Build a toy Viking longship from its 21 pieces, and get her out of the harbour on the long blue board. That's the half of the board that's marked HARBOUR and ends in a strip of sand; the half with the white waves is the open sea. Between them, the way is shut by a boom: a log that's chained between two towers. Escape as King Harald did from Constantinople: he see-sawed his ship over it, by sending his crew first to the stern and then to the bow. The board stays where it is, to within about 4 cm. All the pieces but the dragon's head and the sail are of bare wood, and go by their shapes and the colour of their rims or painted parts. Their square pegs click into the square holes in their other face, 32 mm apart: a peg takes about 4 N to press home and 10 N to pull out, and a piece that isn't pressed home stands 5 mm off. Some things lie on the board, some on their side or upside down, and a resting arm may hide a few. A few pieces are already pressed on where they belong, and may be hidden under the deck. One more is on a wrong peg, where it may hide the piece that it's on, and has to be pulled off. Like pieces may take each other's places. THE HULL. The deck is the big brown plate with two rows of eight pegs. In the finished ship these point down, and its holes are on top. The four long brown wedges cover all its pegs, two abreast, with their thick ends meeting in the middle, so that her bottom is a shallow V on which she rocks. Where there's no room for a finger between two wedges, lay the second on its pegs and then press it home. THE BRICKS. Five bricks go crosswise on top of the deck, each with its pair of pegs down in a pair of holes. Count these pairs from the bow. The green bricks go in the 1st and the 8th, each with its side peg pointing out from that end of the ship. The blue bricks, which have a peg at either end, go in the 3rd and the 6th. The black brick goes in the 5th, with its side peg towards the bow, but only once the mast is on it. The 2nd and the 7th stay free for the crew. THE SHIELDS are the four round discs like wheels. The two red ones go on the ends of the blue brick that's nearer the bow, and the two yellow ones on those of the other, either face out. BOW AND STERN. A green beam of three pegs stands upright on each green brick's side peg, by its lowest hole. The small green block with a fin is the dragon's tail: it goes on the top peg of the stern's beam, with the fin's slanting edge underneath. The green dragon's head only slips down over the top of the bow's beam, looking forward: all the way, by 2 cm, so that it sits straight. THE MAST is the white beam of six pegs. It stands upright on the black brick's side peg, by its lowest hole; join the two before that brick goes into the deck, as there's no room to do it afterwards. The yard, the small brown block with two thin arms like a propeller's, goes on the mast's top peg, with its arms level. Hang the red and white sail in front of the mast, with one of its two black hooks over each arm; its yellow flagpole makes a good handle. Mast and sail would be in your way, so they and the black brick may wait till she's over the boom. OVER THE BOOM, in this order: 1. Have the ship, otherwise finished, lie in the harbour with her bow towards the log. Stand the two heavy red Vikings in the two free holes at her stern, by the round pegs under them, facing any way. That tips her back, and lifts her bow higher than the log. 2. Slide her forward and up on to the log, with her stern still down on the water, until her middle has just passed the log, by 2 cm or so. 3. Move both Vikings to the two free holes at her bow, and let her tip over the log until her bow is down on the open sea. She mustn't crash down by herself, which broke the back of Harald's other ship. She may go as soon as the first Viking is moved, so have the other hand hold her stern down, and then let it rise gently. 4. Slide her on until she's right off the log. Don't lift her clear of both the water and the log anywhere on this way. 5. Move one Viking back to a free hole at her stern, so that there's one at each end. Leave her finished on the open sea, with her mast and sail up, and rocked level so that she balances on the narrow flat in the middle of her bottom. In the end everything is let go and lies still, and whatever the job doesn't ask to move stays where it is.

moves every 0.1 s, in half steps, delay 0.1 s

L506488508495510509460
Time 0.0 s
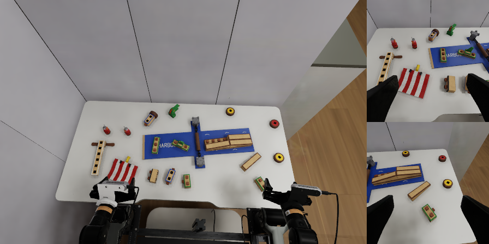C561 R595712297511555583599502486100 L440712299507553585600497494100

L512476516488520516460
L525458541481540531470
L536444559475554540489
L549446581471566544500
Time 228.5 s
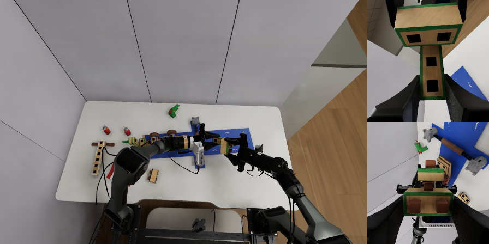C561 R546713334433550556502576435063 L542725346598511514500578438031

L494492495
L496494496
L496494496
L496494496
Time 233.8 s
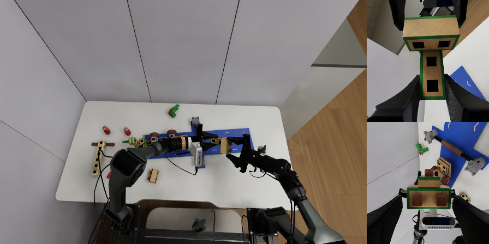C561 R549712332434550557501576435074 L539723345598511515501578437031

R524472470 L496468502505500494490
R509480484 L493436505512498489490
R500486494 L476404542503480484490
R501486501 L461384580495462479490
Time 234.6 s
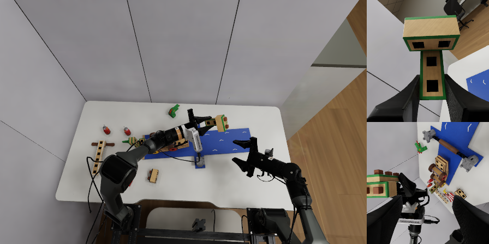C561 R553708327433550555502576435074 L531705362590502543530568433031

L408490616437438471490
L405498603437440468490
L406506588436442464490
L407512578435444461490
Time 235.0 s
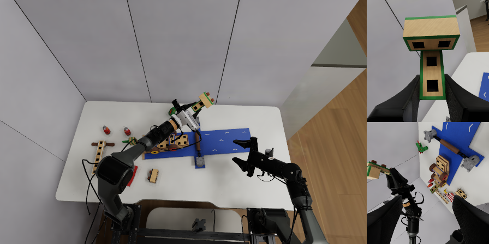C561 R553707327433549556502576435074 L516705380571511570562537431031

L412518563437446460490
L414524552437448457490
L419528537439450454490
L425530527439452451490
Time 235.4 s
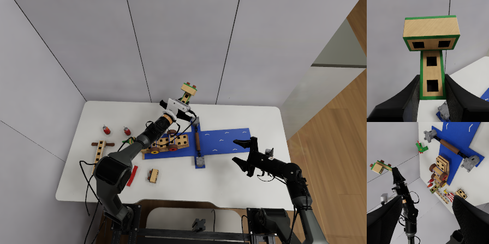C561 R553707328433549556502576435074 L502711390550527582586499448031

L433530515439454451490
L441528506440454450490
L452528494439456448490
L461528487440458447490
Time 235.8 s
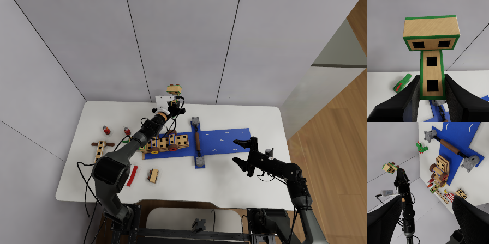C561 R553707328433549556502576435074 L491718392536545581591462481031

L475526477442460445490
L483522471443462444490
L494516465441464442490
L502510462441464442490
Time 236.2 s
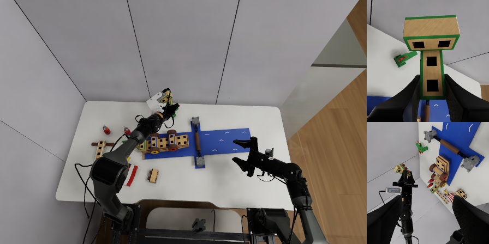C561 R553707328433549556502576435074 L487725388533562571575437520031

L514500457440468441490
L524494452441470440490
L534486447441474440490
L541478445440476438490
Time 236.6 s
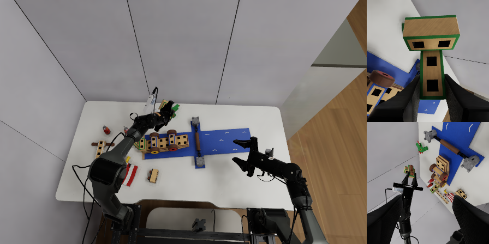C561 R553707328433549556502576435074 L488727382542572556545430556031

L548468443440478438490
L552460442438480437490
L556452440437484438490
L559444440435488437490
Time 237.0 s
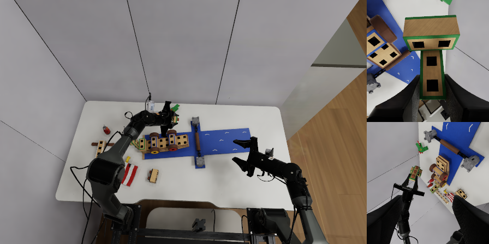C561 R553707328433549556502576435074 L495724373559571538512446583031

L560448441434492439490
L562456443430496440490
L554522457437500463490
L544582469444504482490
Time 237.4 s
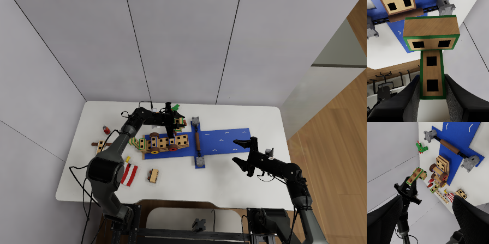C561 R553707328433549556502576435074 L503718366577560521491478597031

L530600481464504495490
L525592484479504497490
L520552483491506498490
L513520488497506497490
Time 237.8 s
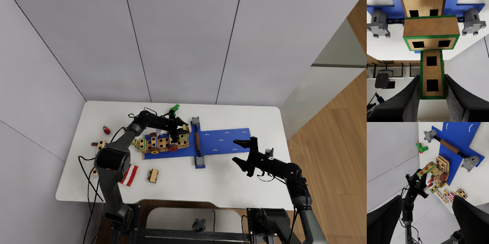C561 R553707328433549556502576435074 L506733365579560510489498599031

L511502488497506497490
L511498488497506497490
L509498490497506497490
L509498490498506496490
L509496490498504496490
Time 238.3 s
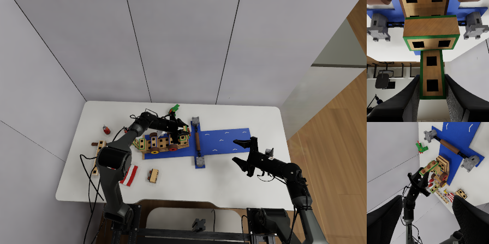C561 R553707328433549556502576435074 L507735364579561510489498599031

L508496491
L504498493
L501500496
hold
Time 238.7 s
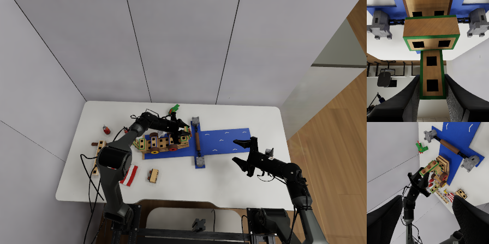C561 R553707328433549556502576435074 L508735363580559508491499600031

hold
hold
L499504499
L498506496
L500506497499502501490
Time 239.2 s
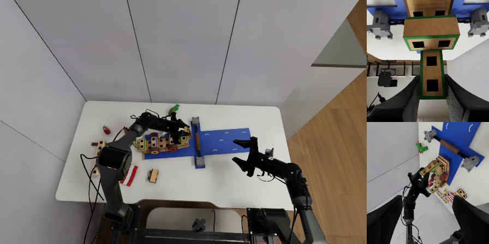C561 R553707328433549556502576435074 L508735363580559508491499600031

L500506497
L501506499
L501508499
L501510501
L501512501
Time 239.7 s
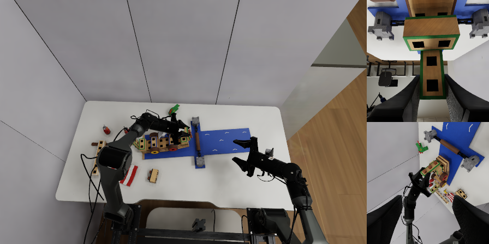C561 R553707328433549556502576435074 L508736363580559507492500600031

L511522502499500510490
L524532503498500520490
L532536507499498526490
L530540511500498530490
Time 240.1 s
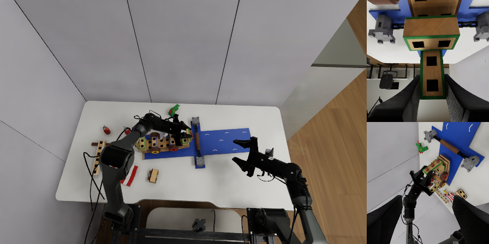C561 R553707328433549556502576435074 L511739362577563505493501600031

L525538514500496530490
L524536516500496530490
L521536516500496530490
L521538516502496531490
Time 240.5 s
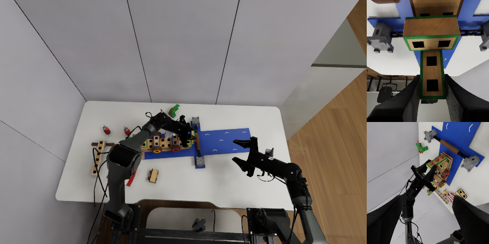C561 R553707328433549556502576435074 L516744362567574503493501600031

L511530515503496521490
L501520514502496513490
L495512514503496505490
L495508514504498504490
